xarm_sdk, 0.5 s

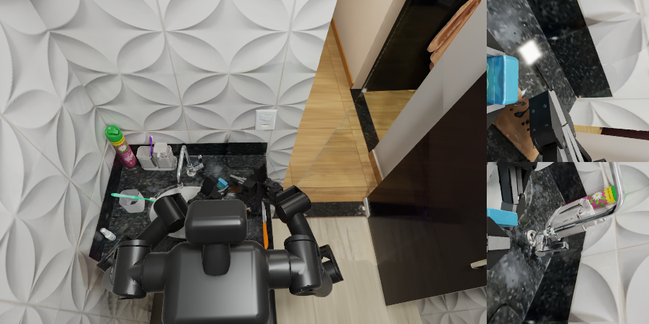R 427 -42 120, 52 79 -32, 77 -59 -23, 0. L 413 10 83, 72 -48 -50, -61 -79 -10, 45. Camera -154 -47 1223, 51 -3 -86, -3 -100 2
right.set_servo_cartesian([426.5, -42.3, 119.5, -145.1, -66.8, 19.9])
right.set_gripper_position(0)
left.set_servo_cartesian([413.0, 9.9, 82.8, -168.3, -59.4, -47.6])
left.set_gripper_position(356)

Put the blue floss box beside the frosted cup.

right.set_servo_cartesian([434.2, -29.5, 117.1, -143.7, -66.4, 19.8])
left.set_servo_cartesian([413.0, 9.9, 82.9, -168.3, -59.4, -47.7])
left.set_gripper_position(302)
